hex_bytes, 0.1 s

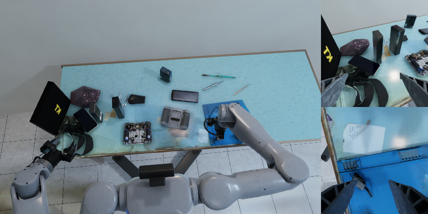R 299 1166 340, -1 100 0, 8 0 100, 48. L -431 1011 240, 23 58 78, 95 3 -31, 83. Camera 1219, 0 93 38, 100 1 0

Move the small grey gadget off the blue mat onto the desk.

7E77B382B8008008006B2800800800800800800000
